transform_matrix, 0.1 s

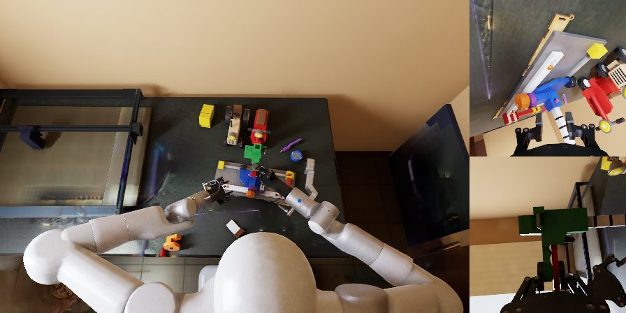R 419 -14 271, 64 77 -1, -1 0 -100, 18. L 410 83 108, 51 -52 -69, 85 39 35, 32. Camera 36 52 1191, 42 0 -91, 0 -100 0
right matrix: 0.771 -0.011 0.637 0.419 -0.637 -0.004 0.771 -0.014 -0.006 -1.000 -0.010 0.271; gripper: 0.018
left matrix: -0.087 0.854 0.512 0.410 0.764 0.387 -0.516 0.083 -0.639 0.347 -0.687 0.108; gripper: 0.032

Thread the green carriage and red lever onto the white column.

right matrix: 0.775 -0.012 0.632 0.417 -0.632 -0.012 0.775 -0.013 -0.001 -1.000 -0.016 0.263; gripper: 0.000
left matrix: -0.086 0.855 0.512 0.410 0.763 0.387 -0.518 0.083 -0.641 0.346 -0.686 0.108
